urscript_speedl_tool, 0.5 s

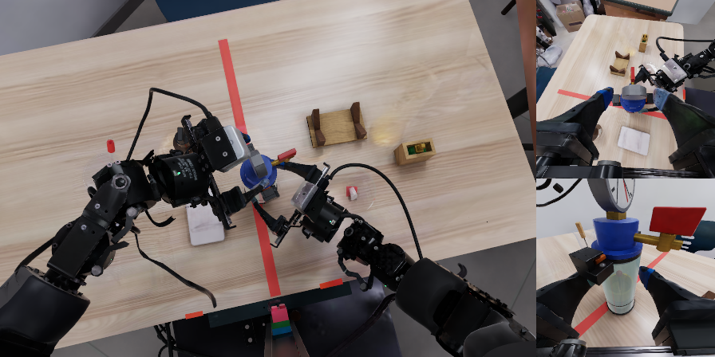R -9 685 148, -83 7 56, 56 -1 83, 60. L -16 579 152, 76 56 34, 40 2 -92, 63. Camera 779, 1 98 21, 100 -1 0

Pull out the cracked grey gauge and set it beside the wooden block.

speedl(in_tool([-0.002, 0.004, -0.001, -0.02, 0.00, 0.00]), a=5) # right
rq_move(202) # right
speedl(in_tool([0.001, -0.002, 0.021, 0.01, 0.20, 0.00]), a=5) # left
rq_move(253) # left
